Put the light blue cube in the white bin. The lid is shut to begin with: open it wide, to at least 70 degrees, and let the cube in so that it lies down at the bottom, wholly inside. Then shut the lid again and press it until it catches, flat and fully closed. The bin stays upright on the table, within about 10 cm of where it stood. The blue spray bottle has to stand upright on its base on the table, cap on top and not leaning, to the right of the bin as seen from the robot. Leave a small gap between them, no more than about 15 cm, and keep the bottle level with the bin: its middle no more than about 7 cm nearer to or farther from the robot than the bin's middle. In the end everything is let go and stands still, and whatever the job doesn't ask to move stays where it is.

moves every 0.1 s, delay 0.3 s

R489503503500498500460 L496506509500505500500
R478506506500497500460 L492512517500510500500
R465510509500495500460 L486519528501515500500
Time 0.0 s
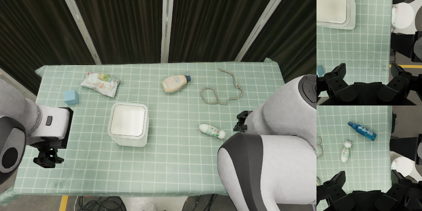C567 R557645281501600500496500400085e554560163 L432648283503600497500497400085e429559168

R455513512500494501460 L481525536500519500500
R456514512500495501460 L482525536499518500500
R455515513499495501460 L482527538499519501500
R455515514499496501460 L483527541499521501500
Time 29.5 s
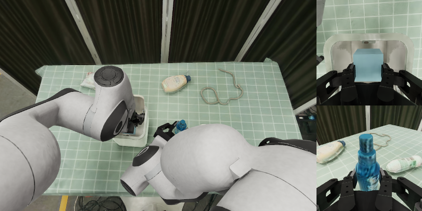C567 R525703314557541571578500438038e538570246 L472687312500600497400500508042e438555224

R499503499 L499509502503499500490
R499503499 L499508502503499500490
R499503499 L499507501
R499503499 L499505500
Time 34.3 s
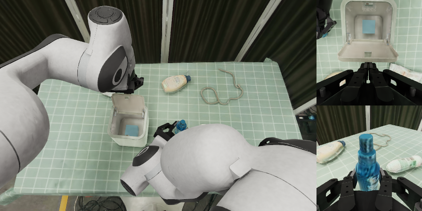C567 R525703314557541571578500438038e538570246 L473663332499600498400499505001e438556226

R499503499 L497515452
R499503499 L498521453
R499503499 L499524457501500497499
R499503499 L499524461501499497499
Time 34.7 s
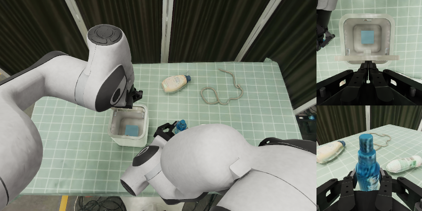C567 R525703314557541571578500438038e538570246 L472665320497600499400497508001e437554219

R499503499 L500518470500499497499
R499503499 L501517477500499497499
R499503499 L503516482501499497499
R499503499 L504517485501499497499
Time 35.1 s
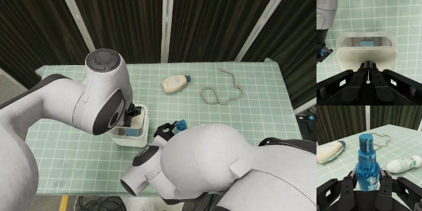C567 R525703314557541571578500438038e538570246 L471671310497600499400497508001e436553213

R499503499 L504517485500499497499
R499503499 L504514487500499497499
R499503499 L504513489500499497499
R499503499 L504513491500499497499
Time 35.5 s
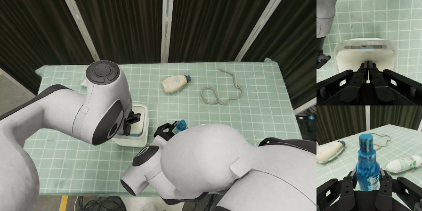C567 R525703314557541571578500438038e538570246 L470674308497600500400497508001e436552211

R499503499 L504514492500500497499
R499503499 L504516493
R499503499 L505515494
R499503499 L505513494
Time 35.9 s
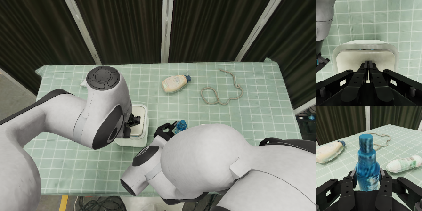C567 R525703314557541571578500438038e538570246 L470676306497600500400497508001e436552211

R499503499 L505512495
R499503499 L505511495
R499503499 L505511495
R499503499 L505511495
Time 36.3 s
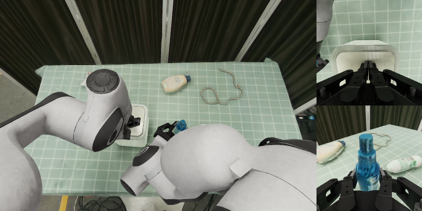C567 R525703314557541571578500438038e538570246 L470677306498600501400498508001e436552211

R499503499 L505510496
R499503499 L504507497
R499503499 L503506498
R499503499 L502506498
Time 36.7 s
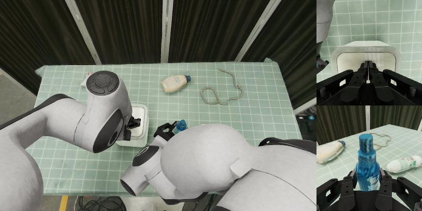C567 R525703314557541571578500438038e538570246 L471679305499600501400499507001e436552211

R499503499499500501540 L502494498499501499540
R499503499499500501540 L502483498499501499540
R499503499499500501540 L491472495499498499540
R500501499499500500539 L481462493499496499540
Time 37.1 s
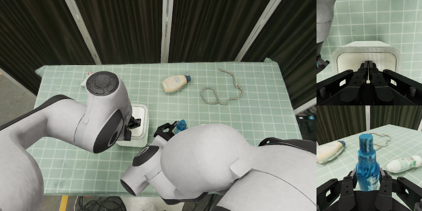C567 R525703314557541571578500438038e538570246 L471679305499600501400499507005e436552211

R500498500499500500530 L476460493499495500540
R500485499500499500521 L466461492500493500540
R500473498500499500513 L458465489500491500540
R500467497 L458472488499491500537
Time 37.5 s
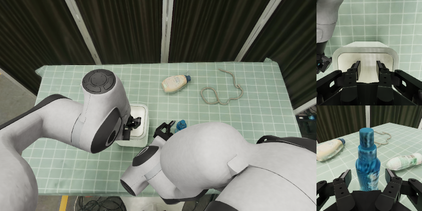C567 R524705314556542571578500438072e538570247 L469674305500600500400500503040e435552207

R501455495 L457476486499491500528
R502446491 L459477485499491500519
R503441489 L461478485500492500511
R505448488498500497500 L467480486500493500500
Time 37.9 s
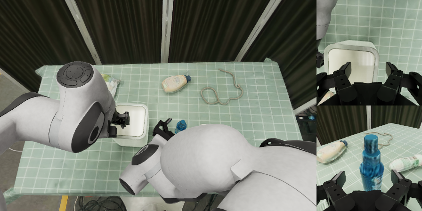C567 R523701315555543572578502438085e538568244 L460667304500600500400500495070e432552200

R507452488498500497500 L470481487500494500500
R509459487498500497500 L473482488500495501500
R509465488498500497500 L475483489499496501500
R509470488498500497500 L477484490499496501500
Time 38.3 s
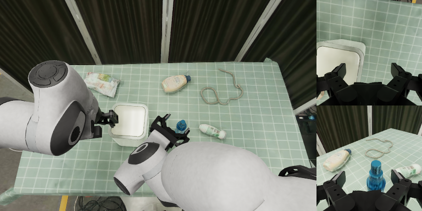C567 R521687315555543572578503438085e539561232 L449663301501600500401501486085e431552193

R509474489498500497500 L479486491499497501500
R508478489498500497500 L481487491
R508480489498500497500 L483488491500498501500
R508482490498500497500 L483488492
